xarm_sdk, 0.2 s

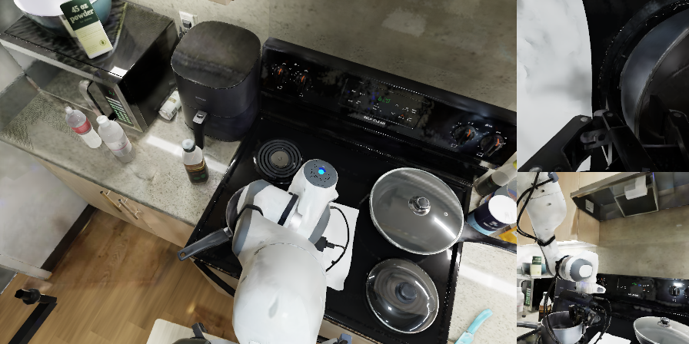R 470 3 114, 0 10 -99, 0 99 10, 36. Camera 148 8 1036, 45 12 -89, 26 -97 0
arm.set_servo_cartesian([469.8, 3.3, 113.6, 174.1, 0.0, -179.8])
arm.set_gripper_position(349)

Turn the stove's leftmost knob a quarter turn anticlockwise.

arm.set_servo_cartesian([469.3, 2.5, 128.6, 174.2, -0.3, -180.1])
arm.set_gripper_position(346)
